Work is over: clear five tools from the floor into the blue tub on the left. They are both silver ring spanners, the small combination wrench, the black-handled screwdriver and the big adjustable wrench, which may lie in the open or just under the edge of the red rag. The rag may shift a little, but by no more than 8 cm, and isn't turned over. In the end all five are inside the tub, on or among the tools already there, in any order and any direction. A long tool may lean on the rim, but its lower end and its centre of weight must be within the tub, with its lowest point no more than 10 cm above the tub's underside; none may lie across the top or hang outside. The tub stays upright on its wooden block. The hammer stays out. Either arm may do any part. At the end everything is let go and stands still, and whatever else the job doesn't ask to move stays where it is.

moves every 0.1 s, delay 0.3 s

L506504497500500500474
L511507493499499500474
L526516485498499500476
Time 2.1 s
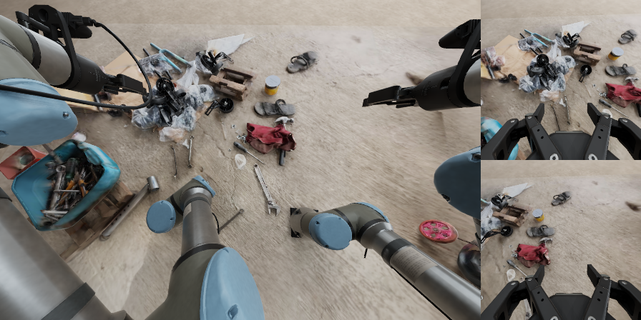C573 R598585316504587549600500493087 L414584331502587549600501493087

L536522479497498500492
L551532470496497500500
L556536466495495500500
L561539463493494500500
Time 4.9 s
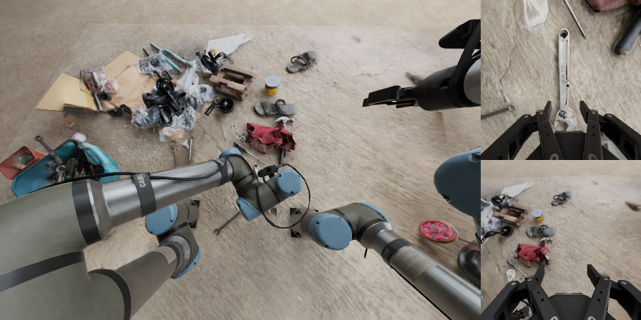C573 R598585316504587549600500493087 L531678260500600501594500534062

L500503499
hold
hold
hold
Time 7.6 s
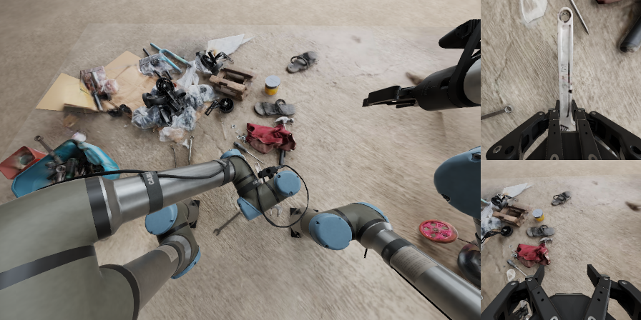C573 R598585316504587549600500493087 L531678259499600500594501534025

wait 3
L498493502
L496486503
L486470509
L478460514
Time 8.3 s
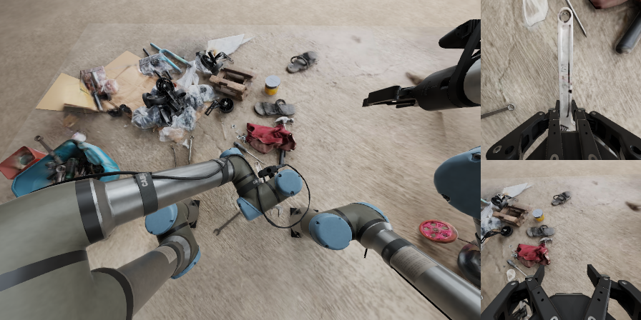C573 R598585316504587549600500493087 L531676259499600500594501534025

L462452524501497499490
L452452529501496499490
L441457535501493500490
L438463536500493500490
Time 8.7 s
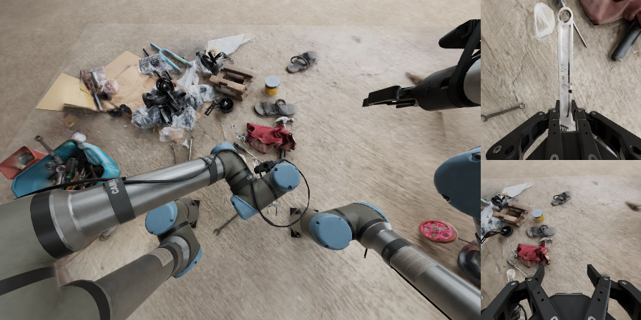C573 R598585316504587549600500493087 L524664264500600500594501535025

L435471538500490500490
L435473539500490500490
L434475539500488500490
L434474539500488500490
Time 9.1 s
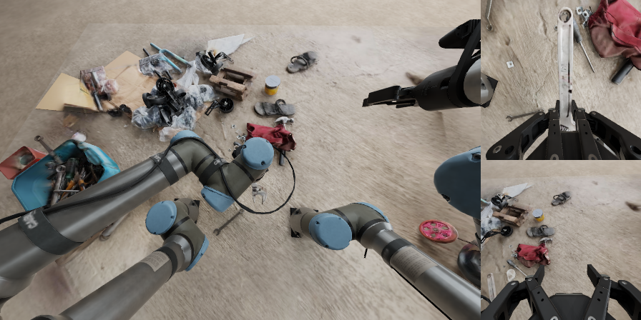C573 R598585316504587549600500493087 L502650277500600500590500543025

L434474539500486500490
L434474539500486500490
L433474539500485500490
L433474539500485500490
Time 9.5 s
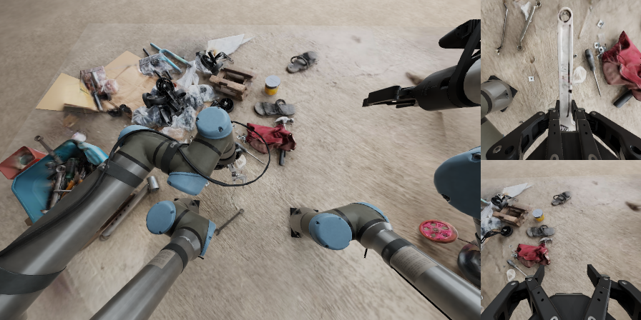C573 R598585316504587549600500493087 L478641291500600500582500557025

L431477535500484500490
L428479531500483500490
L424482523500482500490
L422483518500482500490
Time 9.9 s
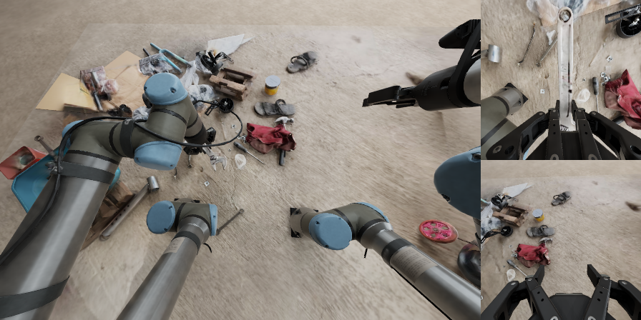C573 R598585316504587549600500493087 L454632305500600500570500571025

L421487508500482500490
L420489503500483500490
L420492494500482500490
L420494489500482501490
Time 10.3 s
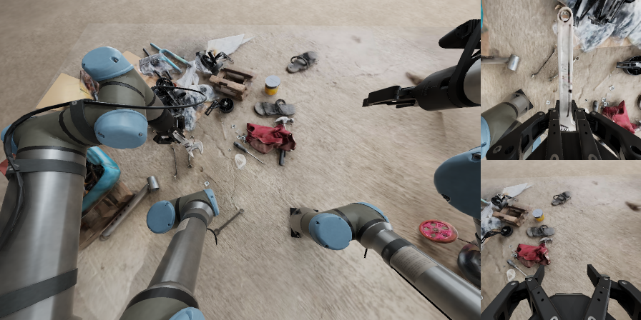C573 R598585316504587549600500493087 L427626312500600500553500585025

L422497480500482500490
L423498475500483500490
L423499472500484500490
L424500471500484500490
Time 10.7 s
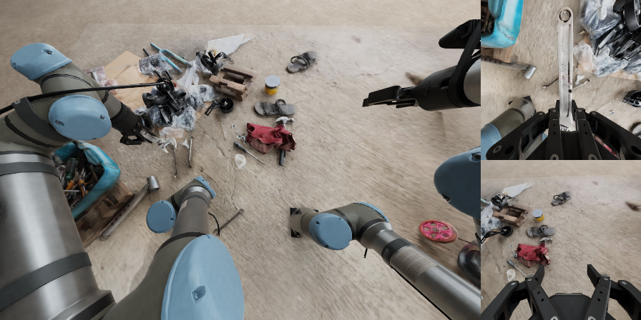C573 R598585316504587549600500493087 L399624309500600500532500595025

L424500471500485501490
L424499470500485500490
L423499471500486500490
L423499470500487500490
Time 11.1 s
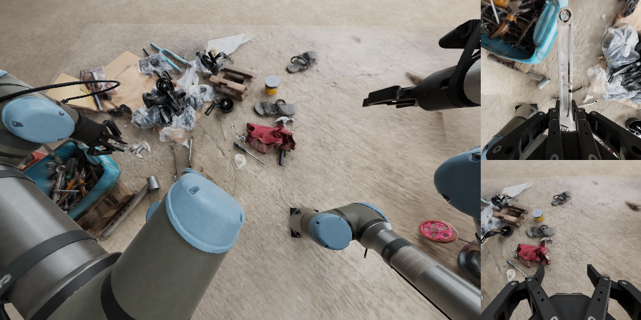C573 R598585316504587549600500493087 L371624299500600500513500599025

L424500471500489500490
L424500470500490500490
L424503471500491500490
L424505470500492501490
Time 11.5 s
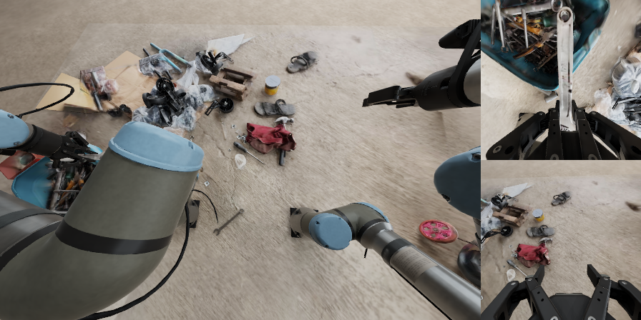C573 R598585316504587549600500493087 L344624288500600500496500600025

L431515474500496500490
L438523476
L457538483
L469545488
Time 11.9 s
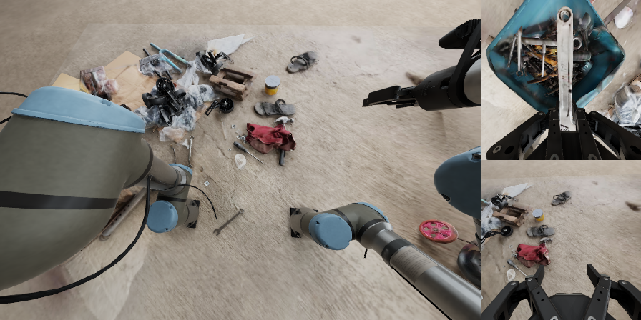C573 R598585316504587549600500493087 L317625278500600500487500599025

L487547494
L493543497
L500533499
L499525500
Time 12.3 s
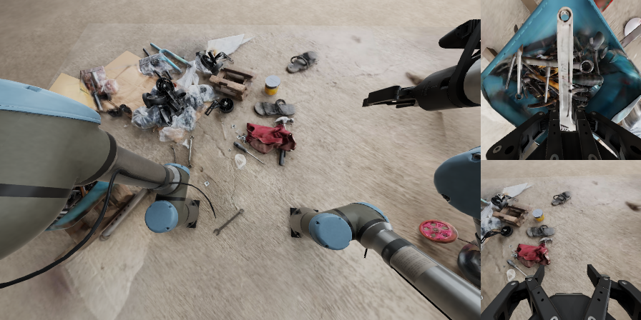C573 R598585316504587549600500493087 L305642273500600500487500599025

L500515500
L500511500
L500506500500500500518
L500503500500500500518
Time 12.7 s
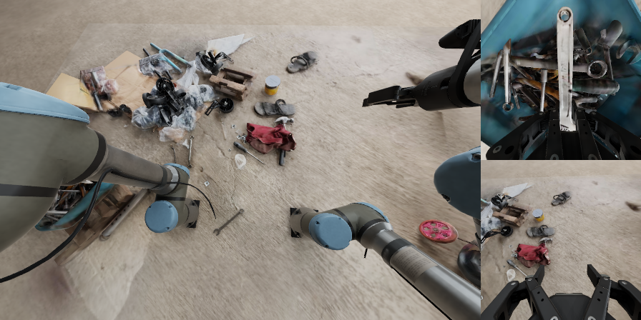C573 R598585316504587549600500493087 L304650273500600500487500599025

L499501500500500500518
L500501500500500500512
hold
hold
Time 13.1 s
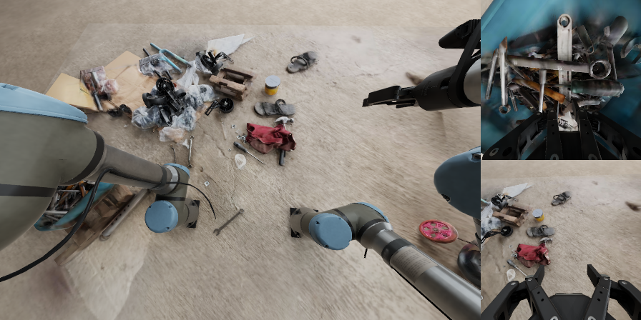C573 R598585316504587549600500493087 L304651273500600500487500599043

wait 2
L500493500
L500485500
L502466501
L503454501
L515450506
L525457510
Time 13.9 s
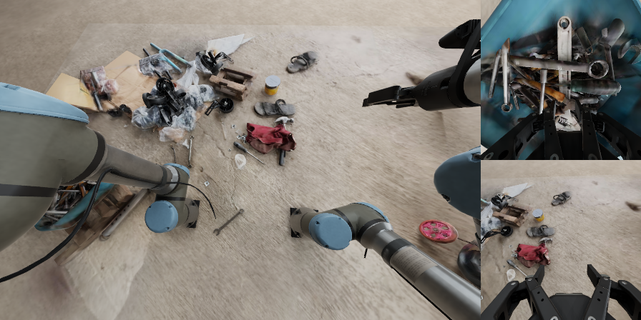C573 R598585316504587549600500493087 L305647273500600500487500599044

L547470518500504500506
L558479522500508500506
L572491527500513500506
L574496528500516501500
